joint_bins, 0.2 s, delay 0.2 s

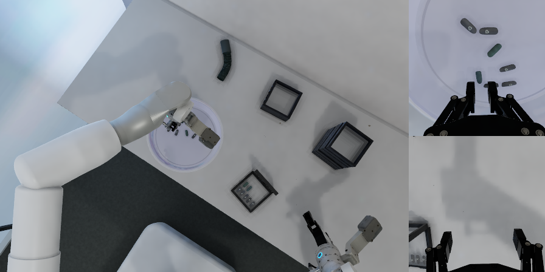R joints 52 54 -54 -105 143 27 -73, 469 -225 98, 36 12 -93, -30 -92 -24, 72. L joints -100 29 128 -60 -30 16 -64, 527 257 35, 0 0 -100, -99 10 0, 16. Camera 397 95 1158, 11 7 -99, 53 -85 0

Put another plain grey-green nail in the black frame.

128 128 128 128 128 128 128 255 129 127 128 130 128 129 128 57
